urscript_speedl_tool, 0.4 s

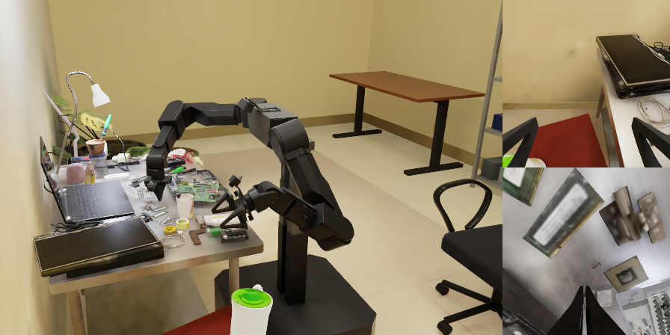R -383 787 1780, 1 100 2, -99 1 12, 2. L -97 632 1281, -88 37 -29, -32 -3 95, 99. Base. Camera 806, 0 34 94, 100 0 0

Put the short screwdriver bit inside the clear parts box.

speedl(in_tool([-0.031, 0.030, -0.092, 0.04, 0.04, -0.44]), a=5) # right
rq_move(255) # right
speedl(in_tool([0.000, 0.000, 0.000, 0.00, 0.00, 0.00]), a=5) # left
rq_move(2) # left
set_base([0.000, 0.000, 0.000])
